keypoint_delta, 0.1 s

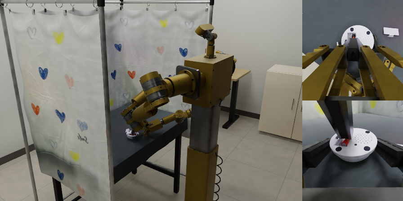R -138 856 1636, -91 32 -27, -28 1 96, 85. L -121 820 1627, -33 94 3, -6 -5 100, 0. Camera 875, 0 34 94, 100 0 0

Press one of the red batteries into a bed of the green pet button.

R500500500489500539511499461 L497501500501501499501501499
